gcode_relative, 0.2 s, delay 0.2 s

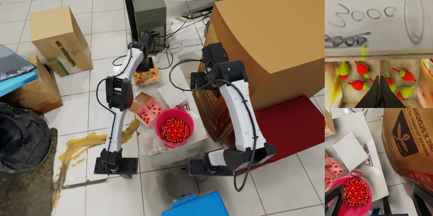R 276 -178 304, 48 -1 -88, -2 -100 0, 98. L 522 113 93, 28 4 -96, 23 -97 3, 2. Camera -165 -15 914, 47 2 -88, 2 -100 -2

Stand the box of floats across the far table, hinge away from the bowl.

T2 G91 G1 X-0.1 Y0.0 Z-6.7 A0.0 B0.0 C0.4 S0.0
